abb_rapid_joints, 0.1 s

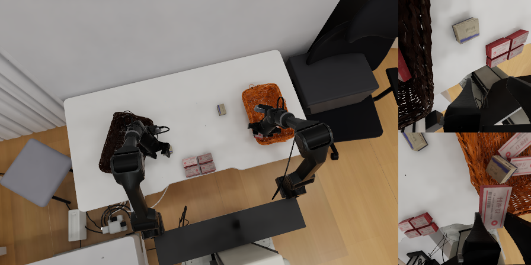R joints 5 99 -40 15 33 12, 250 -256 141, 0 13 -99, -39 -91 -12, 38. L joints -6 118 -65 -22 61 23, 271 198 130, -37 -28 -89, -23 -89 38, 62. Camera -56 113 1428, 28 -8 -96, -26 -97 0
T_ROB_R: MoveAbsJ [4.8,99.2,-39.6,14.8,32.9,12.3], vmax, fine, tool0;
T_ROB_R: g_MoveTo 38.4;
T_ROB_L: MoveAbsJ [-6.3,118.0,-65.0,-22.4,60.7,23.1], vmax, fine, tool0;
T_ROB_L: g_MoveTo 61.6;

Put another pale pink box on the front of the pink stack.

T_ROB_R: MoveAbsJ [16.9,98.7,-40.6,9.1,33.9,3.3], vmax, fine, tool0;
T_ROB_R: g_MoveTo 0.0;
T_ROB_L: MoveAbsJ [5.0,117.2,-67.9,-18.2,58.0,40.9], vmax, fine, tool0;
T_ROB_L: g_MoveTo 61.4;
